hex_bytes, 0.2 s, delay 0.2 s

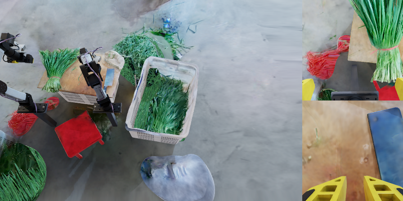R -419 1246 902, 12 95 28, 97 -5 -24, 19. L -884 1081 857, 0 97 24, 100 0 -1, 93. Camera 1333, 0 89 46, 100 0 0

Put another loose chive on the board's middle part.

7D8ABB8397C37D7820CB0800800800800800800000
